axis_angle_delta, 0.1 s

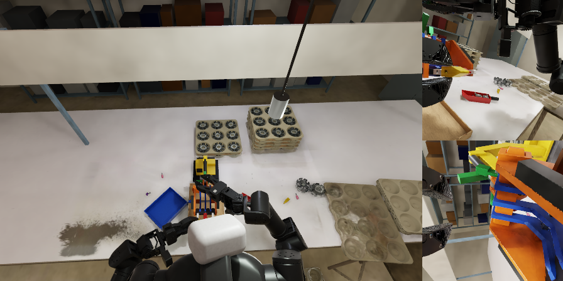R 459 54 339, 67 68 -30, -69 72 9, 37. L 285 72 238, 44 -88 -19, -38 1 -92, 17. Camera -57 16 1258, 64 -3 -77, -5 -100 0

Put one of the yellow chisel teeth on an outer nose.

right position: 0.0 0.0 0.0; gripper: 3.7
left position: 0.4 0.1 -0.3; rotation: 0.63 0.72 -0.30 0.2; gripper: 0.0
